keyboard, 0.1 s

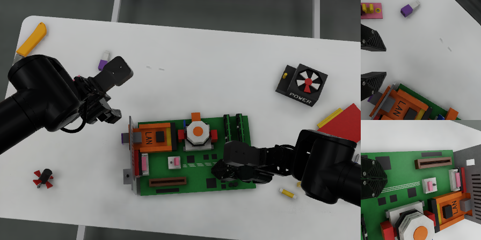R 98 1128 224, -57 82 6, 10 0 100, 0. L -178 1054 375, 18 95 26, 59 11 -80, 36. Camera 1158, 0 95 31, 100 0 0

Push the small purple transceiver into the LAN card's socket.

L> a4 f3 w10 i1 q3 l1
